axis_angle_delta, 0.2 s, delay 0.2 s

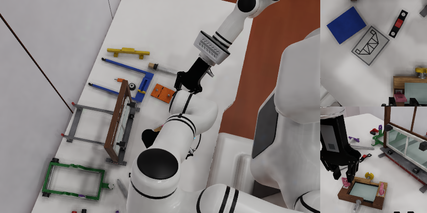R 283 -125 72, 38 69 -62, 88 -48 0, 14. L 235 29 57, 0 0 -100, 70 -71 0, 28. Camera 227 260 949, 11 -36 -93, -96 -29 0

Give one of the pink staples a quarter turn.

right position: 0.0 0.0 0.0; gripper: 1.4
left position: 0.2 0.1 -1.1; rotation: -0.04 0.02 1.00 0.4; gripper: 2.8
